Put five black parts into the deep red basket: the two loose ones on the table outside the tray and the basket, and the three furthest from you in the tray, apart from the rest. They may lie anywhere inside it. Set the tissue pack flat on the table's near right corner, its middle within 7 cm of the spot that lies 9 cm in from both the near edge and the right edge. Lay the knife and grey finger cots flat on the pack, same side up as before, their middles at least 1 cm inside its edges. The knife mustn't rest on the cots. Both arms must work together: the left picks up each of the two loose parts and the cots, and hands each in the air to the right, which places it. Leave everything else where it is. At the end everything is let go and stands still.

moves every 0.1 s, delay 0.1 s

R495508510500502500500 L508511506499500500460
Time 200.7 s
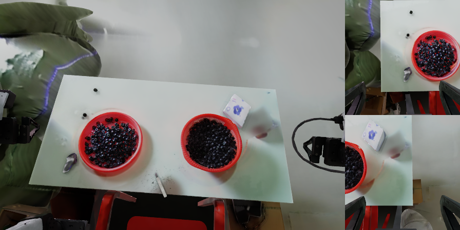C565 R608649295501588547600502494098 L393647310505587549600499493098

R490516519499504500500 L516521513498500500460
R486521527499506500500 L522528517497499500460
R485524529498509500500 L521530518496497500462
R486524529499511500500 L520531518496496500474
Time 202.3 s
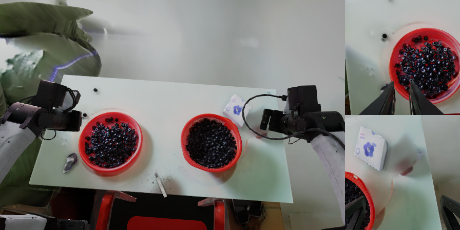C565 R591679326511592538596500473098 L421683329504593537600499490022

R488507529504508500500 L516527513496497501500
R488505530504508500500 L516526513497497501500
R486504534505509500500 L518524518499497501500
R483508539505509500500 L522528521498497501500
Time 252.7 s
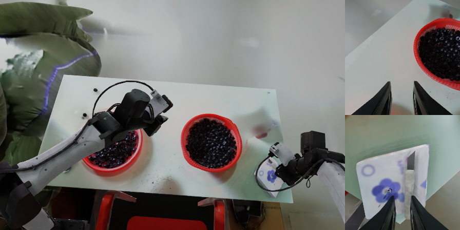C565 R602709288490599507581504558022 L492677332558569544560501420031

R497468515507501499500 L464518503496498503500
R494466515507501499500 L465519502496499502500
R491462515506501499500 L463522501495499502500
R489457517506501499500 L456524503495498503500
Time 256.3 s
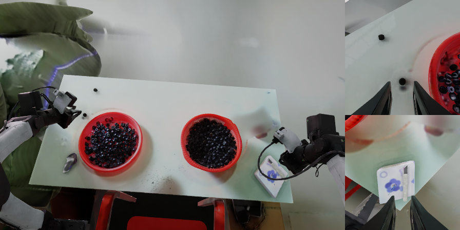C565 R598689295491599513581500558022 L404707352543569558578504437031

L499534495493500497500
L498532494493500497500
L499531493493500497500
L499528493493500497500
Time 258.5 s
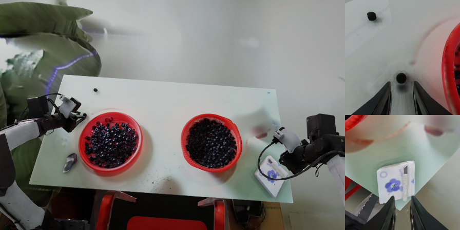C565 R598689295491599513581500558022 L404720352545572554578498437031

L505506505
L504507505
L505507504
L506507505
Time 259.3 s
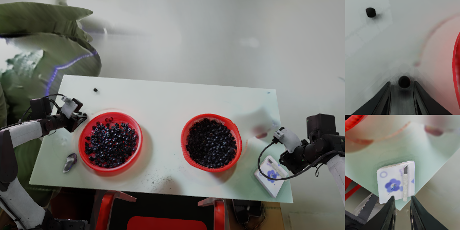C565 R598689295491599513581500558022 L404724354545571554578498438031

L505500502
L505500502
L503500502
L501500502
L499500502
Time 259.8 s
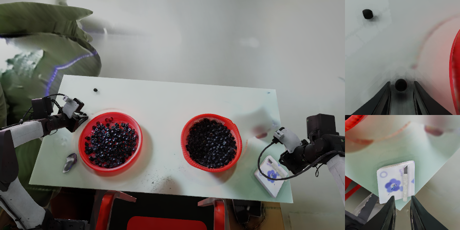C565 R598689295491599513581500558022 L405724354545571554578498437031

L499500502
L499500502
hold
hold
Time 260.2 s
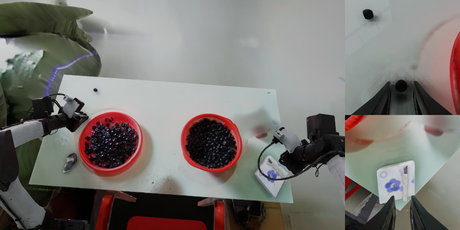C565 R598689295491599513581500558022 L405724354545571554578498438031

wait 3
L498500499
L498500498
L498500498
L498500498
L498500498
L499500498
L500500498500501500477
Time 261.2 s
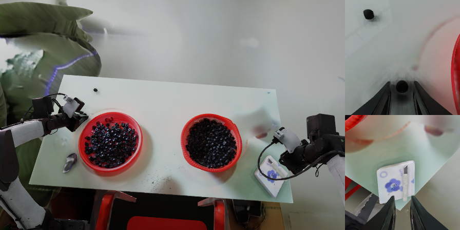C565 R598689295491599513581500558022 L405724354544571554578498438025

L500500498500501500477
L500500498500500500490
L500500498500500500495
L500500498500500500495
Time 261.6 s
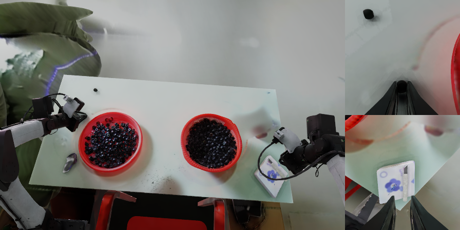C565 R598689295491599513581500558022 L405724354544572554578498438014

L500500498500500500495
L500500498
L500500498
L500500498
L500500498
L500500498
L500500498
hold
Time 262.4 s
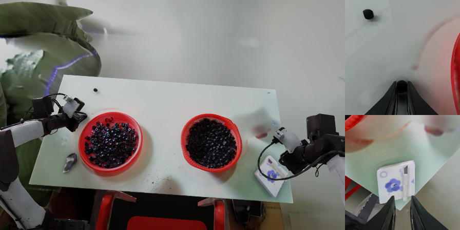C565 R598689295491599513581500558022 L405724354544571554578499438014

hold
hold
hold
R489499504497501504515 L501486499500501500490
R478498508495502508515 L502472499500501499490
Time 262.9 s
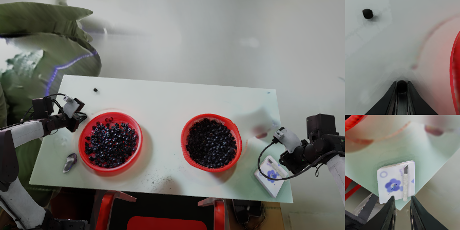C565 R598689294491599512581501558029 L406724353545572553578498438014

R465497516494503512507 L508459501504505496490
R456495524495504516500 L514448508511508494490
R457494523495505516500 L518444512514510492490
R455493522494506517500 L523444510515512490490
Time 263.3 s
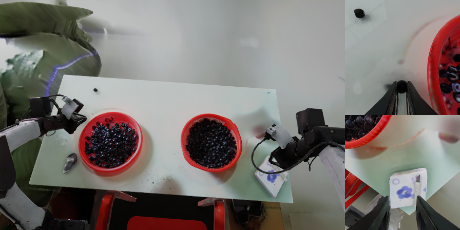C565 R588690298480598505581514557036 L408717349550571549575492435014

R453492523493506518500 L527446508515513488490
R454493522493506518500 L528448508514514488490
R453494521492506519500 L531450505514515487490
R451493521492506519500 L534451504514515487490
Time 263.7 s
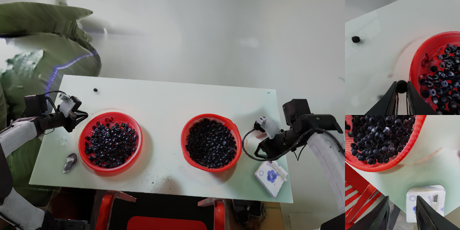C565 R576689303465594499580530553036 L414709348562562548568488428014

R452493521492506518500 L535451504515515487490
R451492520492506518500 L537452502515515487490
R450492521491506519500 L539455499514516486490
R452492520491505518500 L538460496512515486490
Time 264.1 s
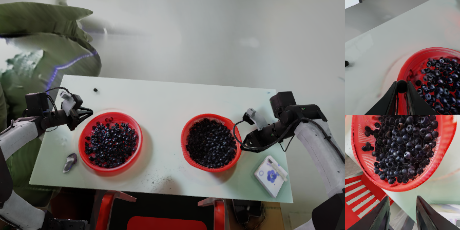C565 R563688308451587494575546547036 L423700348574550546557490419014

R452493520491505519500 L540465492511515485490
R450493520490505519500 L541467490509515485490
R452492520491505519500 L540469489507514486490
R451492520491505519500 L540469488507515486490
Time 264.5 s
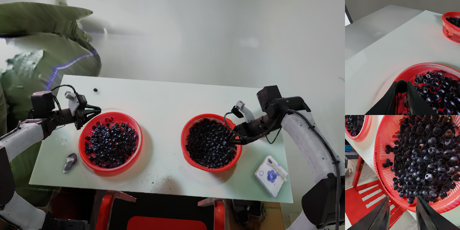C565 R550687313437577489568561540036 L434694346584536540545492411014

R450491520490505519500 L541471487507515485490
R452491519490505519500 L539473487506514486490
R451492519489504519500 L540478485503515486490
R451492518489504519500 L540482484501515486490
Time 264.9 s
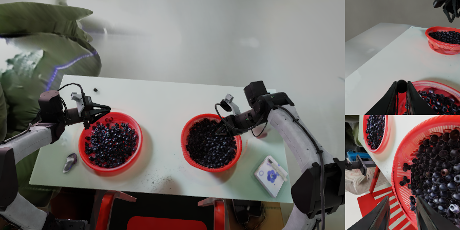C565 R535686320424563488557575532036 L446685342593518531532501405014

R453492518489504518500 L538487485499515487490
R453491515487504518500 L540495486496514488490
R454491515487504518500 L543496489495513489490
R454492514486503518500 L545496490494513490490
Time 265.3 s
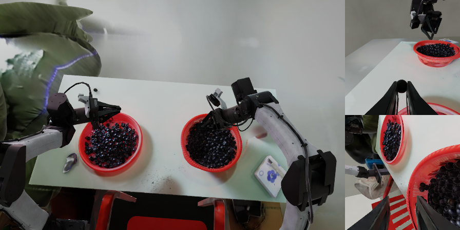C565 R524685326415551488546584528036 L457681339598505521521505402014

R454493513484503518500 L540499494493510493490
R453494513482502518500 L534499500494506496490
R457496508480501516500 L529494506497503497490
R459502505477501514500 L520490509
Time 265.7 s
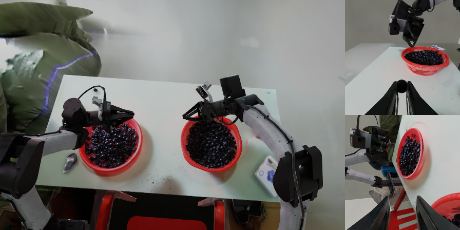C565 R509680334406532491529592527036 L468682335599502511511497401014

R459508504475500513500 L512491510
R462513502472500510500 L507492510
R462519500469499508500 L506493509
R464520501471499506500 L506492509503500499490
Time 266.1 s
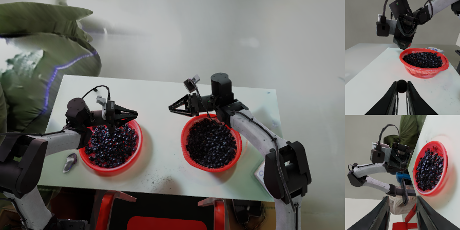C565 R496676338401512491509597524036 L469682335599502511511496401014

R467521501472499503500 L506492509503500499490
R471520502476499502500 L505494506
R477511505483500502500 L504498503
R480503505489501501500 L502500502
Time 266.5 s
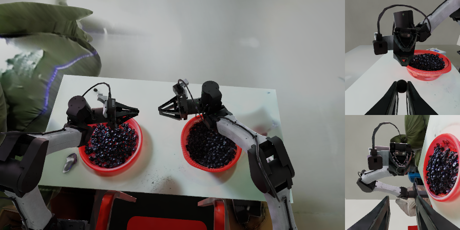C565 R488681338401504487503600503036 L471680337599501511511498401014

R481501505493501501500
R481501505496502501500
R482505504497502501500
R483507504
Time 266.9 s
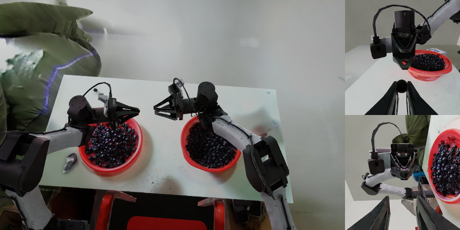C565 R485680338401502487502600499036 L471680337599500511511498401014

R484506505
R483505505
R485504505
R488506504
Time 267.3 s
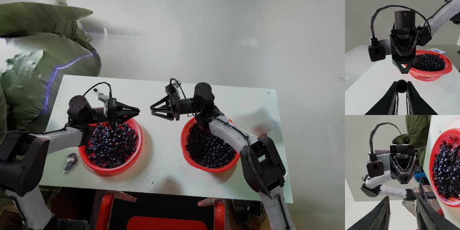C565 R482679338401502487502600499036 L471680337599500511511498401014

R491507505
R492508505
R492508505
R493507505
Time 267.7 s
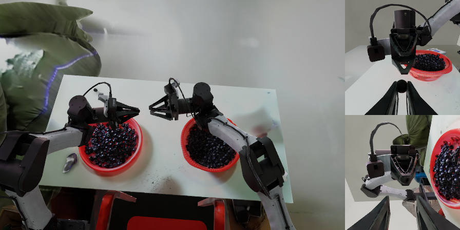C565 R481679338401502488502600499036 L471680337599500511511498401014

R494507503
R496503501
R498500501
R499498500
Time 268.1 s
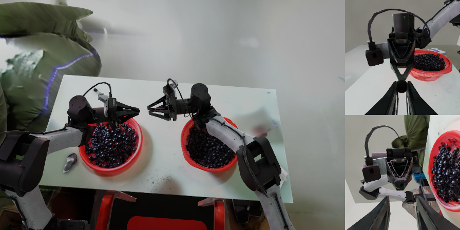C565 R479682339401502489502600498036 L471680337599500511511498401014

hold
hold
hold
R492500498
R485499496
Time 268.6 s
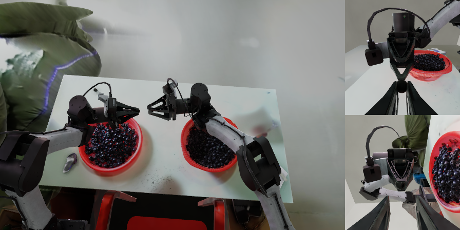C565 R479681339401502489502600498036 L471680337599500511511498401014

R483500496
R484501496
R488502498
R491502500
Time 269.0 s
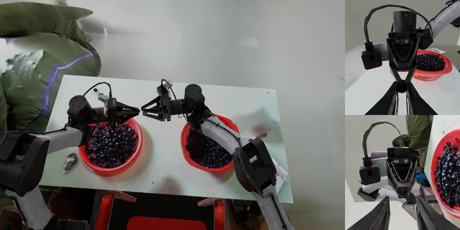C565 R473681337401501488501600499036 L471680337599500511511498401014

R492501500
R493501500
R492501500
R492502500
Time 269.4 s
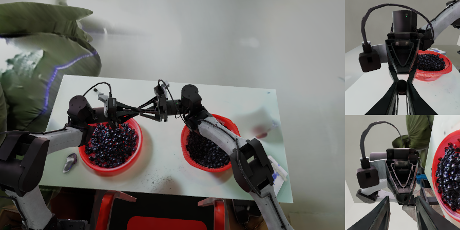C565 R471681337401501488501600499036 L471680337599500511511498401014

R493502500
R496502500
R498501500
hold
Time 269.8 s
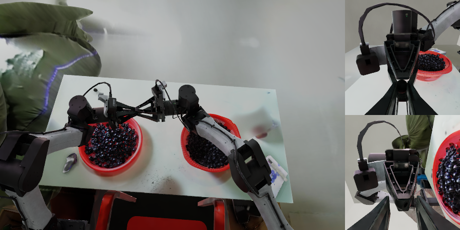C565 R469681337401501489502600499036 L471680337599500511511498401014

hold
R500501501499500500472
R500501500499500500472
R500502500499500500488
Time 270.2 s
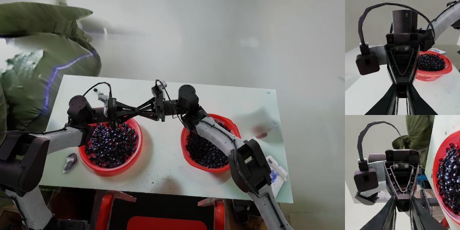C565 R469681337401501489502600498018 L471680337599500511511499401014

R500501500500500500491
R500501500500500500491
R500501500500500500491
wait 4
L500500499499500500531
L500500500499500500531
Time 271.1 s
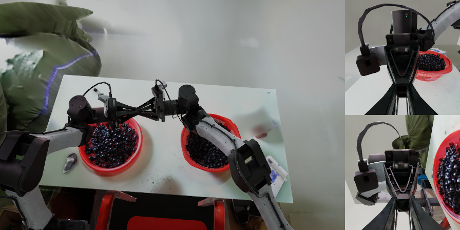C565 R469681338400501490502600498018 L471680337599500510510499401024

L500500501500499500520
R499501493501496500490 L499500504
R499501493501496500490 L499500504
R499501493501496500490 L499500504
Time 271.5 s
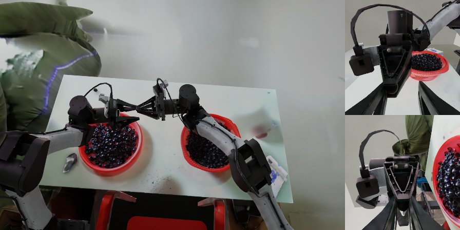C565 R469681339400501492502600498018 L472680336600500508508499400043

R499501493501497500490 L499500504
R499501494501497500490 L499500504
R513502495501497499490 L485501503499497500500
R526502497501497498490 L472502502499496501500
R540505494504497491490 L460507509496490504500
R549494500507501486493 L457510509494489507500
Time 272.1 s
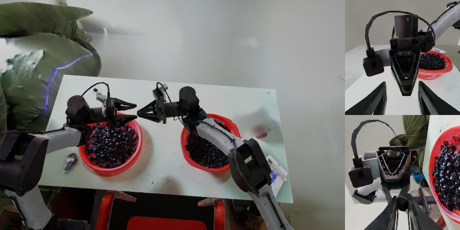C565 R472691334402508484510599490016 L465683340598503518518492402043

R543468511515504494493 L474500500501495505500
R541454515525505496493 L479496502505495506500
R542465510523504490490 L478502504501492508500
R545478507523504485490 L472505510499489510500
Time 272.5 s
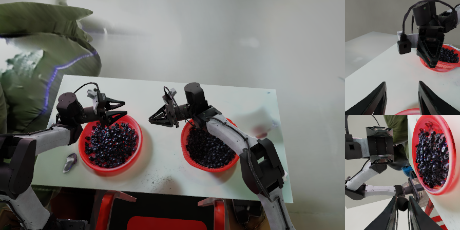C565 R484691330405524480526596490016 L456689345594515530533483407043

R545479514529504485490 L470502515501487510500
R546476519532504484490 L471499518502487511500
R546473520533504483490 L472497521502487511500
R547474519532503481490 L472494523502487511488
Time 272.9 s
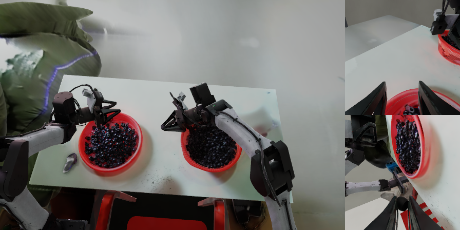C565 R495694326413544479545589500016 L446697351583532545553479418043

R549478518530503479490 L471492524502487511488
R551482517528503478490 L471493524501486510493
R553485517526503477490 L471495525500486510500
R555487515525504475490 L471498525498486510500
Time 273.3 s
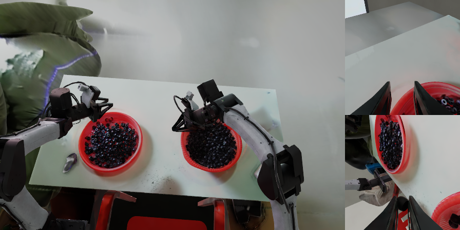C565 R508693324426565486563576517016 L435701361565547559572484433032

R557489513523504474490 L471501525497486510500
R559494510521504473490 L470506525496485510500
R562500508519504472490 L470513524494485510500
R559514507517505473490 L472516522493485509500
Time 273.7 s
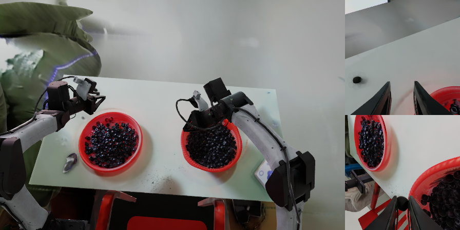C565 R517693324439579494575559528016 L426703368548558566584490447032

R555523507515505475490 L474514522493486507500
R547521508513506479490 L480509518495490505500
R538517509510506485490 L481509517496490504500
R529510509509506489490 L483510516496491504500
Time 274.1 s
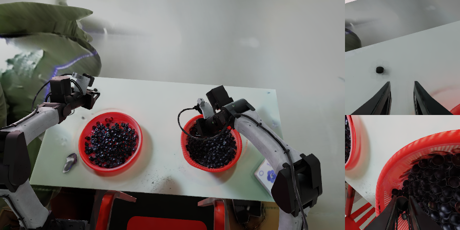C565 R526705323454589500584543533016 L417708375529567568593497463032

R524505509508505492490 L485511515495492503500
R523501508506506493490 L490508512496495502500
R521496507506505494490 L495507510
R520493507505505495490 L499507509500500498500
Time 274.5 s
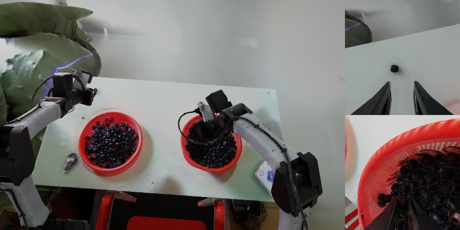C565 R527708323456590502585541533016 L413711378519571567596501472032

R520491507505505495490 L502509508499501497500
R520490507505506495490 L503508507499502497500
R520491507505506495490 L504506508500502497500
R520491507505506495490 L505506507500503497500
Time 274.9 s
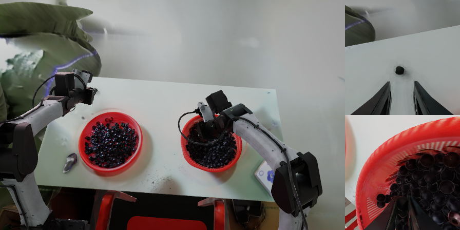C565 R527708323457590502585540533016 L412714380516572567597502474032

R518490508505505496490 L505507507500503497500
R513491508504504497490 L507505505500504497500
R507496504502503498490 L507502503500504496500
R503501501 L508499503501504496500
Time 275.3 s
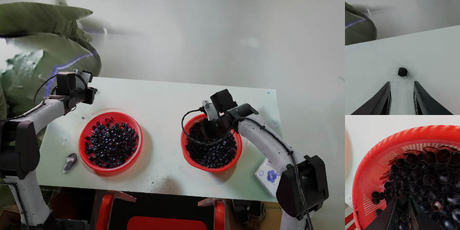C565 R532705325460591508588536532016 L411716381514573567597503476032

R501502499 L509499503501505496500
L509499502501505496500
L509499502501505496500
L508499502501505496500
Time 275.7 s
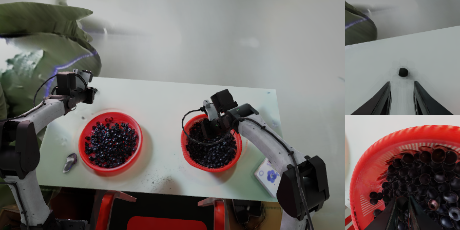C565 R532706325461592508588535531016 L412716382515573567597503476032

L507499502501504496500
L506499501500503497500
L503500500
hold
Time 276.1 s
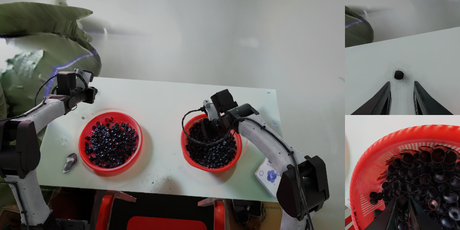C565 R532706325461592508588535531016 L413715382519572567596500473032

hold
hold
hold
hold
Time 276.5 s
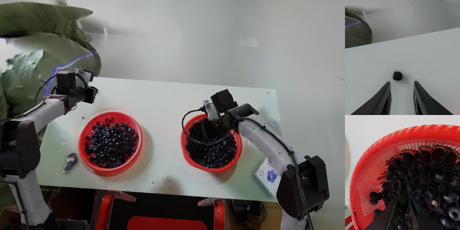C565 R532706325461592508588535531016 L413715382520572567596499473032

hold
R499500499500500500515 L496508504500504501500
R500500500500500500515 L493515509500507501500
R499500500500500500511 L493520510500508501500
L497520509500507500500
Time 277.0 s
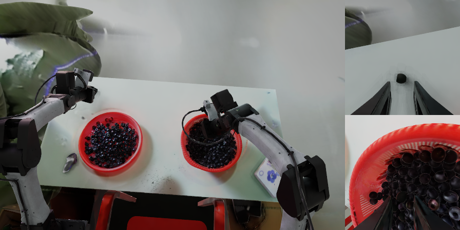C565 R532706325461592508588535531029 L411720385521573565595499470032

R502486500 L503513507501505500500
R505473499 L506507507502504500500
R505461501 L505501505502503500500
R503452509505499503500 L505500503
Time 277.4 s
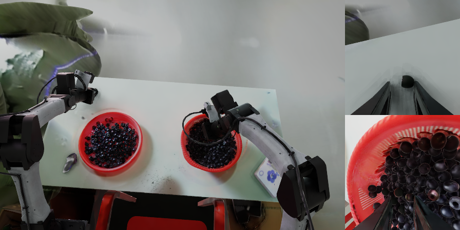C565 R534703321463593503589535529029 L411724386524573564594499467032

R502454511506499503500 L504500502
R501463509505499503500 L504500501
R500475507504499502500 L503500501
R500478506504498502500 L503500501
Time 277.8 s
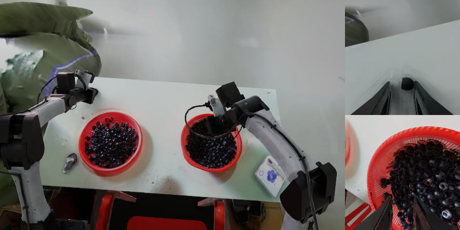C565 R535693323462592505589535529029 L411724386524573564594499466032

R500478506504498502500 L503500501
R500477507504498502500 L503500500
R500478506504499502500 L502500500
R500480506504499502500 L502500500
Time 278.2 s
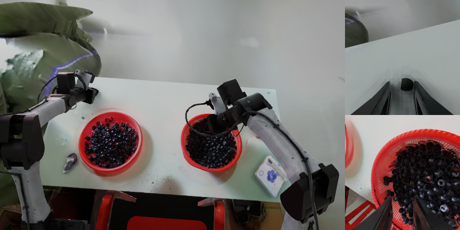C565 R535690323462592506589535529029 L411724387524572565594499466032

R500481505503499502500
R501479506503499502500
R500482506504499502500
R499486506503498502500
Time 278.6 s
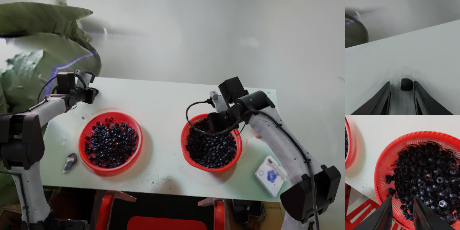C565 R535687323462592506589535529029 L411724387525572565594499466032

R499490505503498502500
R499490505503498502500
R499492505503498501500
R499492505503499501500
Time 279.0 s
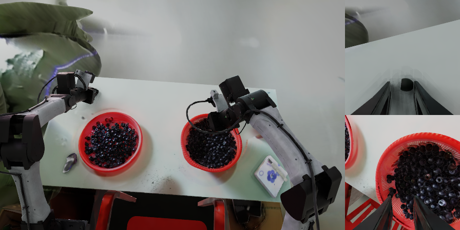C565 R535686323462592506589535529029 L411724387525572565594499465032

R499493505
R500496503
R500498501
hold
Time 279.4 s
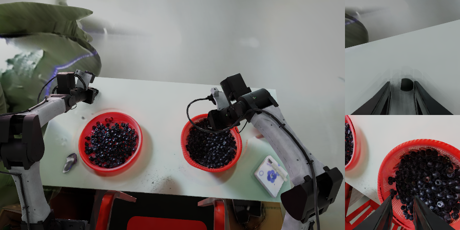C565 R535684324461592508588535531029 L411724387525572565594499465032

hold
hold
L500500500500500500477
L500500500500500500477
